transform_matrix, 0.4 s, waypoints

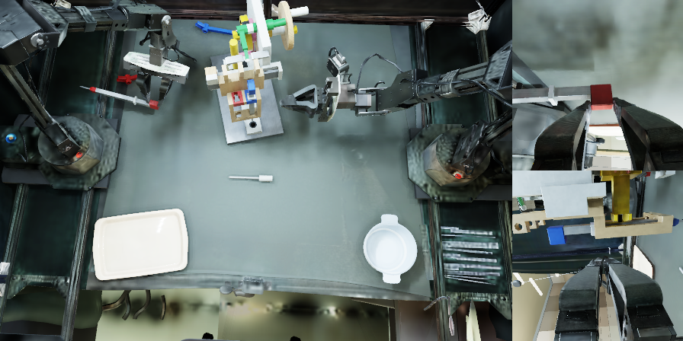R 75 -49 186, -2 100 0, -1 0 -100, 0. L 129 280 55, -50 20 -84, -18 -98 -12, 22. Camera -303 -5 972, 27 2 -96, 4 -100 -1
right matrix: 1.000 -0.013 -0.018 0.075 0.018 0.001 1.000 -0.049 -0.013 -1.000 0.001 0.186; gripper: 0.000
left matrix: 0.844 -0.182 -0.504 0.129 -0.093 -0.976 0.196 0.280 -0.527 -0.119 -0.841 0.055; gripper: 0.022

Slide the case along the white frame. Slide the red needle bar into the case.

right matrix: 0.986 0.126 -0.106 0.049 0.128 -0.189 0.974 -0.037 0.103 -0.974 -0.202 0.194; gripper: 0.015
left matrix: 0.924 -0.152 -0.350 0.159 -0.155 -0.988 0.020 0.242 -0.349 0.036 -0.937 0.084; gripper: 0.000
